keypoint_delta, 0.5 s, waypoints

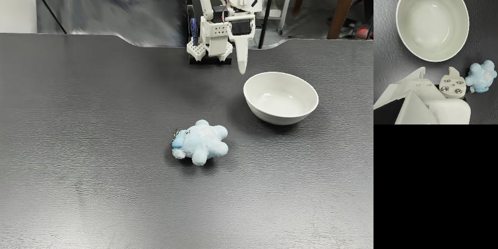R 111 328 515, 12 91 -39, -22 -36 -91, 34. Camera 416, 1 68 73, 100 -2 0

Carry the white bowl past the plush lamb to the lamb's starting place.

R511514535498496481559475486
